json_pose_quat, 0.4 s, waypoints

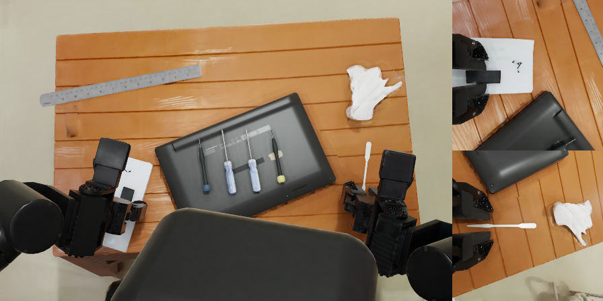R 270 -255 14, 46 -10 -88, -22 -98 0, 19. L 269 204 16, 25 -8 -97, -31 -95 0, 22. Camera 109 18 1106, 23 -1 -97, -5 -100 0
{"right": {"position": [0.270, -0.255, 0.014], "rotation": [0.025, 0.964, -0.106, 0.242], "gripper": 0.019}, "left": {"position": [0.269, 0.204, 0.016], "rotation": [0.018, 0.979, -0.155, 0.129], "gripper": 0.022}}

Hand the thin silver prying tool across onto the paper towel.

{"right": {"position": [0.271, -0.256, 0.014], "rotation": [0.024, 0.964, -0.106, 0.241], "gripper": 0.000}, "left": {"rotation": [0.019, 0.979, -0.156, 0.129], "gripper": 0.000}}
